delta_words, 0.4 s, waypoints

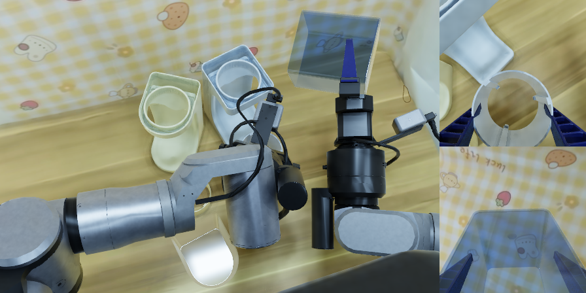R 219 579 383, 8 -24 97, 32 93 20, 96. L 78 742 267, 16 83 53, 96 0 -28, 80. Camera 867, 0 93 36, 100 0 0

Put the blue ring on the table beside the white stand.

R right 3 down 3 near 9 ccw 1 tipleft 7 close 18 L right 1 down 55 near 5 cw 1 close 18
